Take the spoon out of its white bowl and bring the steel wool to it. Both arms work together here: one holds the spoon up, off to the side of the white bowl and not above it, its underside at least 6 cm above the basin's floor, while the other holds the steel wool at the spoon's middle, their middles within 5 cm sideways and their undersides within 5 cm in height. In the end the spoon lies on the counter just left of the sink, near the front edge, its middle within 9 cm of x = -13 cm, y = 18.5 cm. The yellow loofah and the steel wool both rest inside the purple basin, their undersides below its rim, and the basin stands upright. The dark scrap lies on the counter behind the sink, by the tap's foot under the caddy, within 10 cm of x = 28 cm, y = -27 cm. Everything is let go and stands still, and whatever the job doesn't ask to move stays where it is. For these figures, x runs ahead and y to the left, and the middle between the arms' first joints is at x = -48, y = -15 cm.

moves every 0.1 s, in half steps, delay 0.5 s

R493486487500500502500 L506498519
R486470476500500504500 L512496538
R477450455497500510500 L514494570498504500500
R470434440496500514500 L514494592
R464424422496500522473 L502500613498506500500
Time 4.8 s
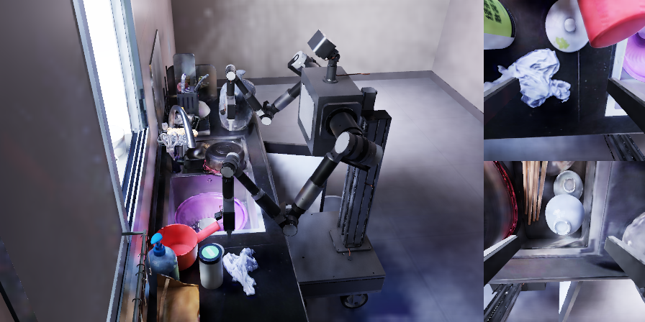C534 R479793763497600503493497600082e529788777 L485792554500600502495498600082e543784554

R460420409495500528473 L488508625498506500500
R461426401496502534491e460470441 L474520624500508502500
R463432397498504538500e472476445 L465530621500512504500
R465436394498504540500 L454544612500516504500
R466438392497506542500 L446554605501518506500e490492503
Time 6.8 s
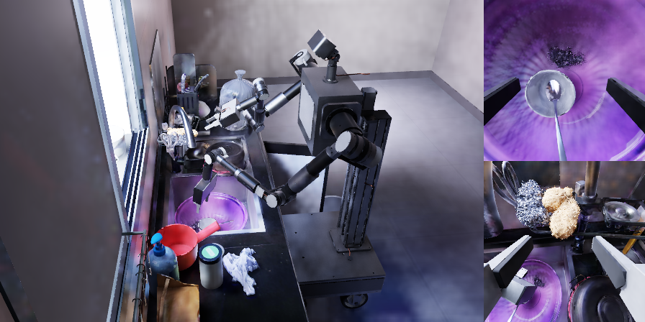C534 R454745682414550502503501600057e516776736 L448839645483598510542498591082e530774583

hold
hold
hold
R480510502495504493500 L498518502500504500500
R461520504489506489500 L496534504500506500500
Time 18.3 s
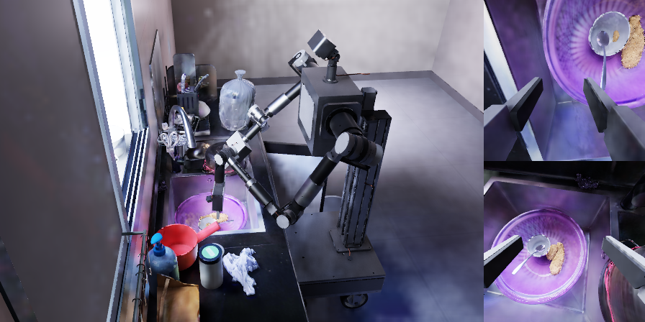C534 R466781667428565476469502595077e521785756 L471814605495600501505499600038e539783563

R418418511495494511500 L519558581498508480500
R416440497495496510500e479478492 L518556578498510480500
R436464493497496506500e492492483 L514544560500508484500e473476527
R456478493 L509530543499504490500e475476509
R478488498 L502514516
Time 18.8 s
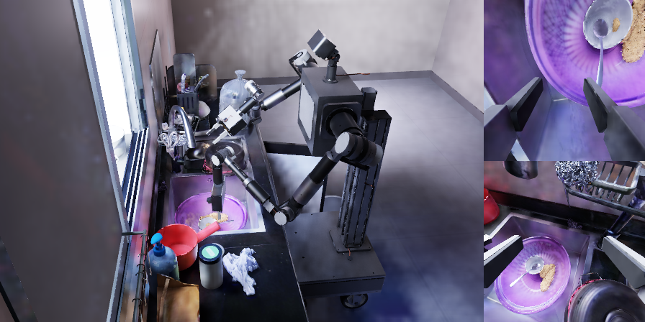C534 R455754676424555466459501591077e512778763 L474823614506600498509501600038e537781568

R492494499 L500502504
hold
hold
hold
R487512493500496504500 L506518501501502494500
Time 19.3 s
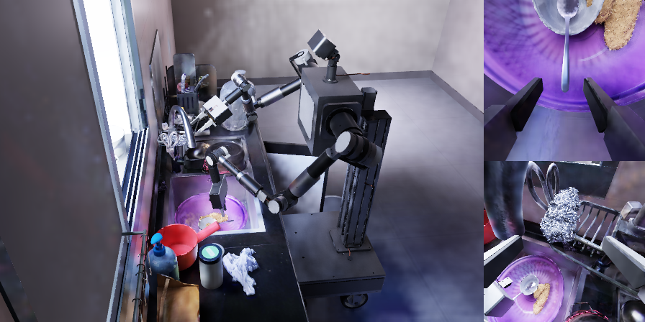C534 R440745675422550462457501590077e508774763 L477833628517598497514501599038e532777577

R475524485497490506500 L512534501499504488500
R464538480498486504500 L516546500498504484500
R454544477497486506500e528526517 L516552502498506482500e477476508
R458538479498492504500e522520500 L514542502499504488500e482482496
R466532482 L507530495
R472520483 L508526497
R476518483 L508526497
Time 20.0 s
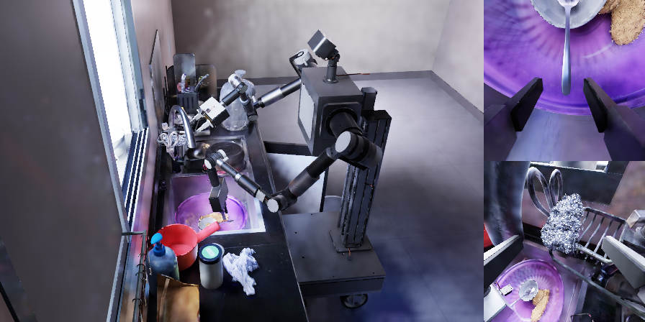C534 R434749671423546455449501586077e510776765 L479841628526596496517500599038e531776578

R487510491500500500495 L506516499498500500495
R496502498502500500495 L502504498498500500495e495496491
R500500500502500500489 L500500500500500500489e495496491
R500498498500500500489 L498500498500500502489
R500500500500500500489 L500500500500500500489
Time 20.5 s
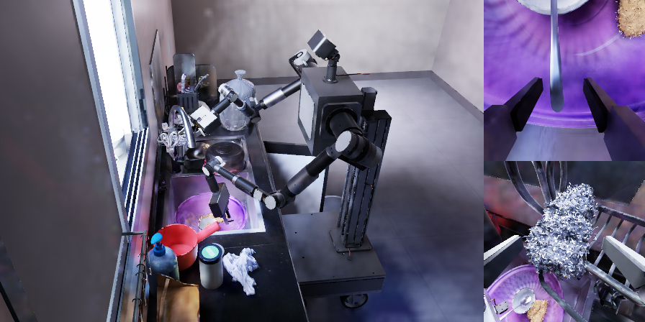C534 R426755667424545453448501585077e512778766 L481847630529595496519498598038e529774579

R500500500500500500489 L500500500500500500489
R500500500500500500489 L500500500500500500489
R500500500500500500489 L500500500500500500491
R500500500500500500489 L500500500500500500493
R500500500500500500489 L500500500500500500495
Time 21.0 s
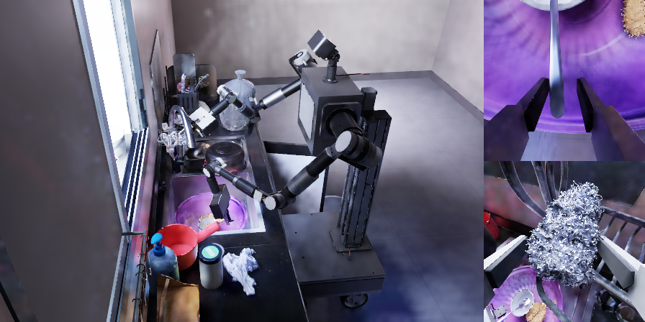C534 R426755666424545453447501585061e512778765 L482848629529595495519499598021e529774578

R500500500500500500495 L500500500500500500495
R500500500500500500495 L500500500500500500505
R500500500500500500495
R500500500500500500505
hold
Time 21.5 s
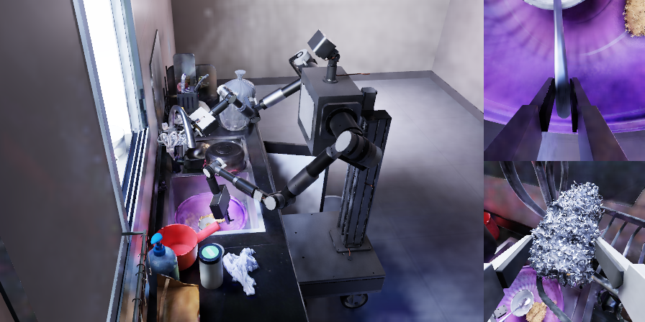C534 R426755666424545453447501585054e512778765 L482848629529595495519499598012e529774578

hold
R511486505 L502482500
R521472512 L504466500
R534468518500500498500 L504446502
R544468523 L506432501
R569470532503500494500 L504428496
R592476540505500489500e503502492 L503428492504500502500e489490473
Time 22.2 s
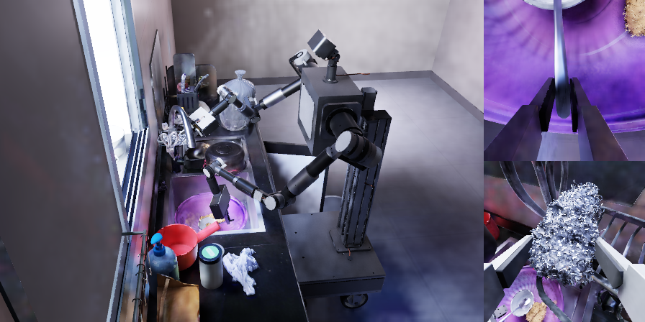C534 R427755667424545453447500585054e512778765 L482847629529595495519499598012e529774577

R609496534507486489500e517514506 L503426476506500505500e493494455
R618516525507474489500 L502422460507500507500
R610550510507466491500 L504418444511500507500
R600570489507458493500 L503414432513500509500
R566594463507464493500 L500414428515500512500
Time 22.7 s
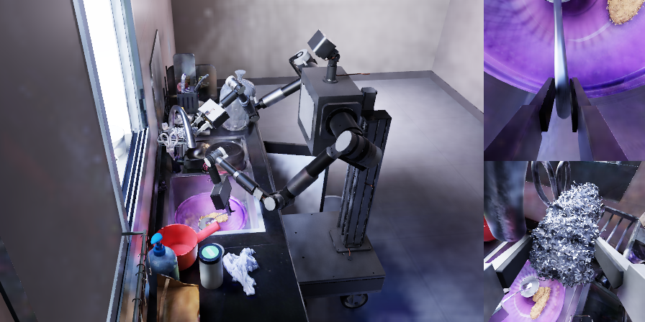C534 R446747675428552453446501584054e513779768 L484828628529596497519498598012e528773572

R537602440505474494500 L498412429515500512500
R528610427505476494500e556540488 L495422439511500509500
R524608424504478496500e551534479 L492434449511500507500
R525608422504478496500 L492452463508500505500
R522606424506478497500 L493464473506498505500
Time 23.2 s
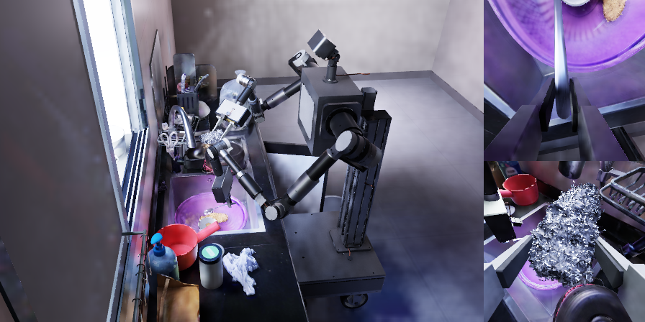C534 R470763671450559437422501563054e522785773 L485805612521598507520489597012e529773558

R523604422504478496500 L497482488
R521602418504478496500 L498496496
R512584409502482496500
R503562400500484498500e498500427
R494536393500488500500e491492413
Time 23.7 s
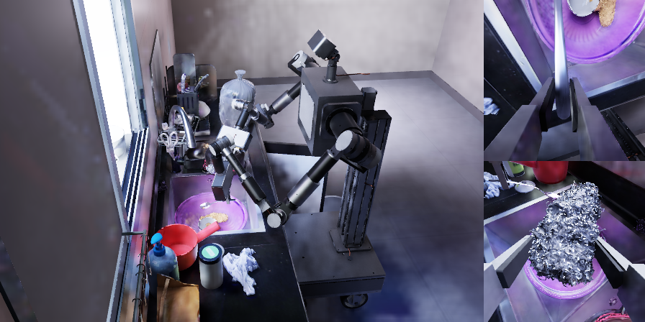C534 R475788653463563431412500547054e532792770 L483792602516598515520482596012e529771550

R488518388498492500500
R487498400496494502500
R487490414496494502500
R490474443494496501500
R496462467494498501500
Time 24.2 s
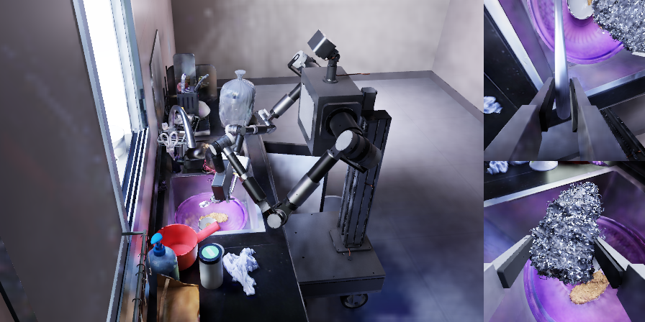C534 R476808626476564427405501532054e532792756 L483791601515598515520482596012e529771549

R498460486494500501500
R499460492494500501500
R498478496
R498494500
hold
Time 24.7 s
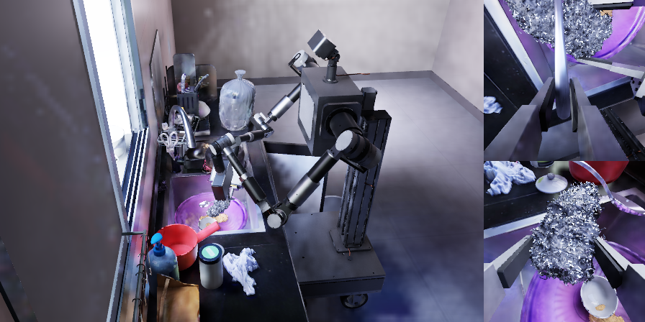C534 R473803610478560423404501529054e529788743 L483791601515598515520482596012e529771549

hold
hold
R508494497
R519490496
R521490496
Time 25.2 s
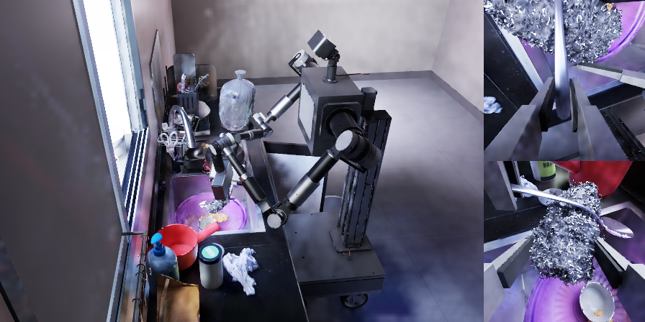C534 R473799609478559422404501528054e528787742 L483791602515598515520482596012e529771549

R519492496
R500500498
R486506502
R481510504
R483510504
R498500502e489496507
R514492498e493498505
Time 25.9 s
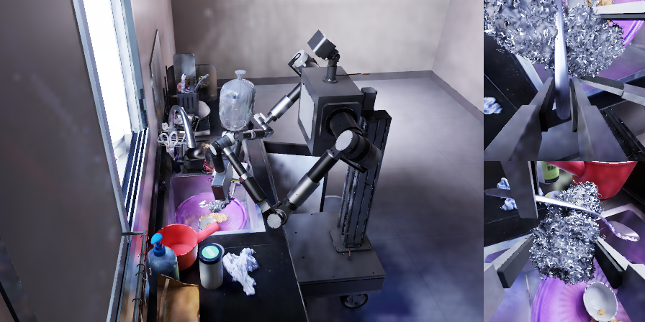C534 R476798609478559422404501528054e528787742 L483791602515598515520482596012e529771549

R519490496
R517492496
R500500500
R486506502
R490506503
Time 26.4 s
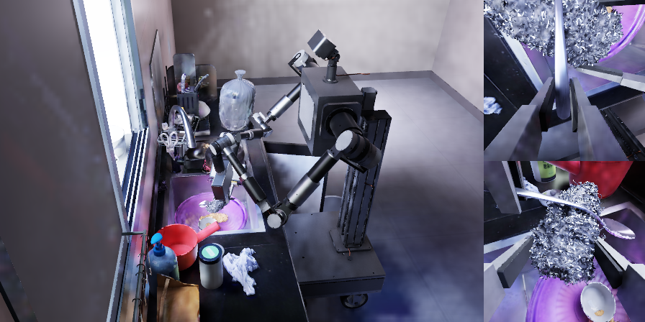C534 R475798609478559422404502529054e527787742 L483791602515598515520482596012e529771549

R498502502
hold
hold
R503514512 L515492490498500500500
R505528525 L530484481496500502500
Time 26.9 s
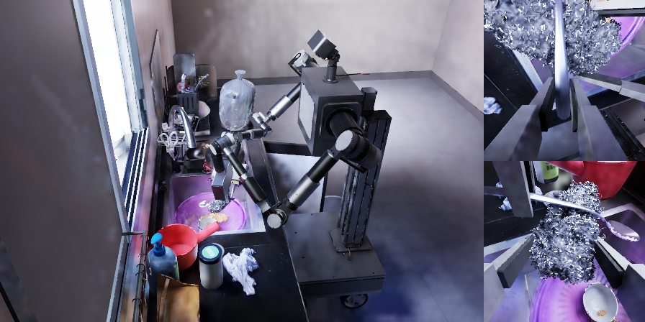C534 R475798609478559422404502529054e527787743 L483791602515598515520482596012e529771549

R506542541512492499500 L537496474481496508500
R504548553522486498500 L542514468468490513500
R499548564534478498500 L548530467458490519500
R496550570545470497500 L548540463447488522500
R490546573549468497500 L550544463443486522500
R492550578549466497500 L550544465443486522500
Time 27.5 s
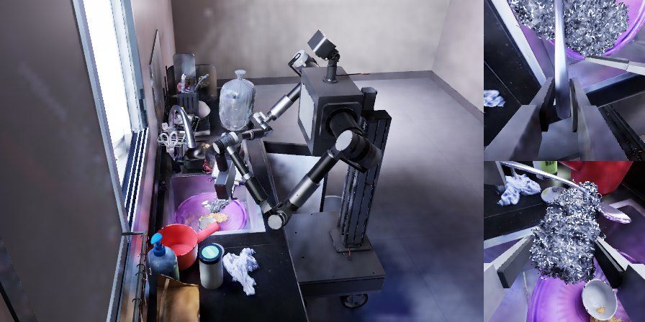C534 R477804615481563425403500525054e524786746 L489790597511599506518492598012e531773548

R492566574546468499500 L556546466449490521500e538540522
R495584568544470499500e484476464 L562548465454490519500e558554524
R499600542528482497500e516506468 L574548470471492511500
R506610517512492497500 L577544474485498504500
R509602509504496498500 L564540481
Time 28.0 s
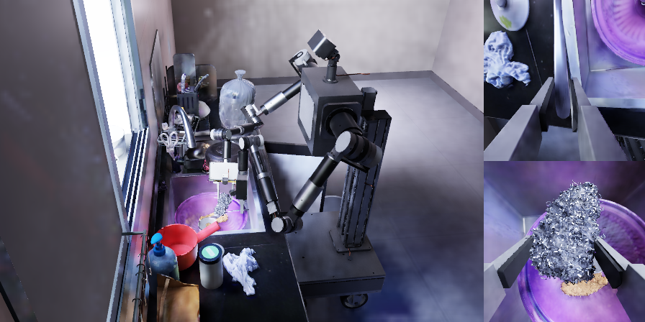C534 R476819635501589455400499496053e515779746 L501800587493590458500542591012e539780548

R508586505 L554538488
R504564502 L533530492
R504548502e526516487 L521526496
R504538502e524514486 L510524499e543520515
R506536499 L508526499e546522519
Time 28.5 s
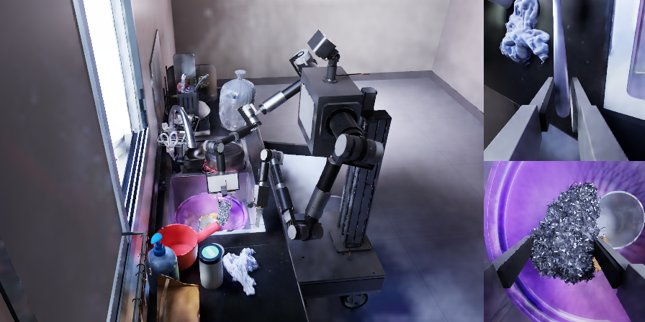C534 R476845643506596471401502483053e514777741 L518812579489579440492559580012e554791551

R502520500 L508516499
R502506500 L504504500
hold
hold
R500500500500500500516 L500500500500500500515
